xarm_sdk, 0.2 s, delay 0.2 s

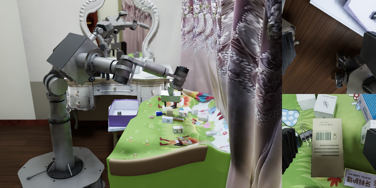R 579 -186 103, 40 41 -82, 71 -70 0, 72. L 351 451 212, -1 0 -100, 3 -100 0, 72. Camera -655 -1512 852, 55 76 -34, 81 -58 0
right.set_servo_cartesian([579.1, -185.7, 102.8, -180.0, -35.0, 45.2])
right.set_gripper_position(849)
left.set_servo_cartesian([350.8, 450.9, 212.3, -180.0, 0.8, 1.6])
left.set_gripper_position(850)

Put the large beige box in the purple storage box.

right.set_servo_cartesian([573.9, -183.0, 88.1, -179.9, -34.7, 46.3])
right.set_gripper_position(752)
left.set_servo_cartesian([351.4, 447.9, 212.3, -179.9, 0.7, 1.4])
